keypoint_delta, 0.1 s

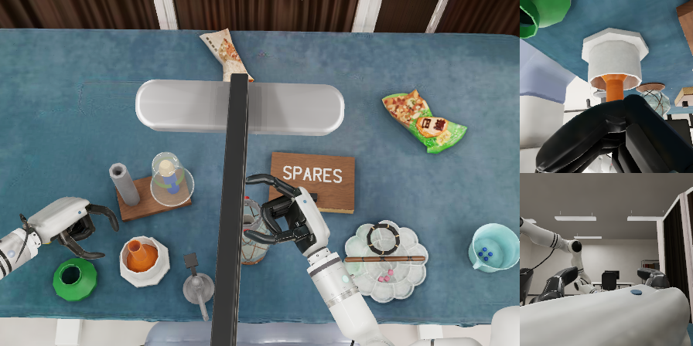R -17 891 345, -87 -50 -1, -1 -1 100, 80, tips -1 83 135, -11 152 147, -18 70 92, -34 75 80, -51 77 69. L -290 1091 355, 75 59 -31, 38 0 92, 48, tips 0 92 126, 16 134 147, 20 69 88, 37 74 78, 53 77 69. Camera 1209, 0 91 42, 100 0 0

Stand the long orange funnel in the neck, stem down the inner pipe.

R500500500500500494500500506t500500500i500500500 L506505501505490496510490504i500500500
